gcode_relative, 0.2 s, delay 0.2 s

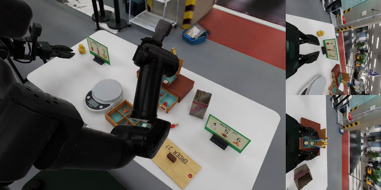R 647 -105 190, 77 0 -63, 0 -100 1, 38. L 445 383 106, 84 -27 -47, -31 -95 0, 29. Camera 5 -475 805, 50 41 -76, 64 -77 0

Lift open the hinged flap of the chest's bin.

T1 G91 G1 X-0.2 Y0.4 Z-0.2 A0.0 B0.0 C0.0 S24.9
T2 G91 G1 X0.0 Y0.0 Z0.0 A0.0 B0.0 C0.0 S30.0
